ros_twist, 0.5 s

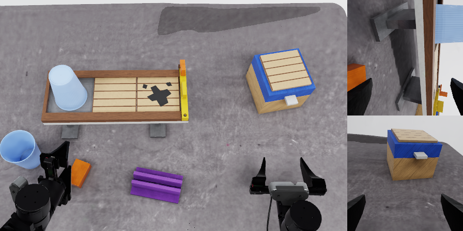R 237 -332 112, 97 -13 -21, -11 -99 10, 88. L 274 201 105, 90 -22 -36, 34 -13 93, 87. Camera -13 -14 928, 43 -6 -90, -6 -100 4

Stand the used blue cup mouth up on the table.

right_twist: {linear: {x: 0.000, y: 0.000, z: 0.000}, angular: {x: 0.00, y: 0.00, z: 0.00}}
right_gripper: {position: 0.088}
left_twist: {linear: {x: 0.051, y: 0.004, z: 0.046}, angular: {x: -1.45, y: -0.07, z: 0.55}}
left_gripper: {position: 0.087}
